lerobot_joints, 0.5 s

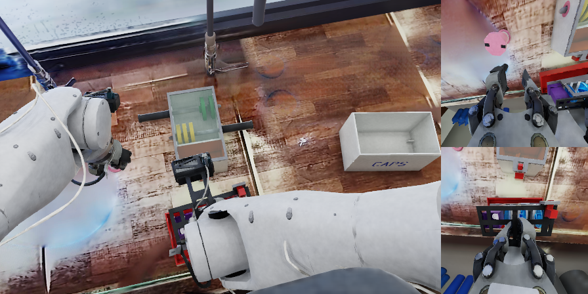R joints 62 -96 -41 -112 115 42 -3, 354 19 159, 39 3 -92, 8 -100 0, 8. L joints -45 -72 61 -81 -58 11 -51, 504 197 142, 10 -1 -99, -24 -97 -2, 27. Camera 188 38 898, 37 -8 -92, -21 -98 0
{"right_j1.pos": 62.2, "right_j2.pos": -95.7, "right_j3.pos": -40.8, "right_j4.pos": -112.3, "right_j5.pos": 114.9, "right_j6.pos": 41.6, "right_j7.pos": -2.5, "right_grip.pos": 7, "left_j1.pos": -45.5, "left_j2.pos": -72.4, "left_j3.pos": 61.2, "left_j4.pos": -80.7, "left_j5.pos": -58.4, "left_j6.pos": 11.1, "left_j7.pos": -51.2, "left_grip.pos": 22}

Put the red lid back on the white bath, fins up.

{"right_j1.pos": 72.2, "right_j2.pos": -86.9, "right_j3.pos": -47.9, "right_j4.pos": -118.6, "right_j5.pos": 108.3, "right_j6.pos": 38.7, "right_j7.pos": 6.9, "right_grip.pos": 0, "left_j1.pos": -52.8, "left_j2.pos": -66.7, "left_j3.pos": 58.3, "left_j4.pos": -107.3, "left_j5.pos": -66.2, "left_j6.pos": 29.2, "left_j7.pos": -28.8, "left_grip.pos": 22}
